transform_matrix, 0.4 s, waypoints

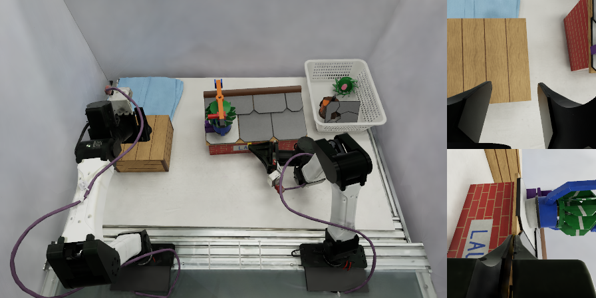R 345 -57 105, 6 100 -1, 11 1 99, 3. L 340 306 247, 82 -12 -56, -7 -99 11, 59. Camera -157 10 958, 51 3 -86, 1 -100 -4
right matrix: -0.993 0.105 0.057 0.345 0.058 0.005 0.998 -0.057 0.105 0.994 -0.011 0.105; gripper: 0.003
left matrix: 0.564 -0.066 0.823 0.340 0.053 -0.992 -0.116 0.306 0.824 0.109 -0.556 0.247; gripper: 0.059

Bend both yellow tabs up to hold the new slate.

right matrix: -0.882 0.469 0.043 0.345 0.064 0.028 0.998 -0.057 0.467 0.883 -0.054 0.107; gripper: 0.000
left gripper: 0.060
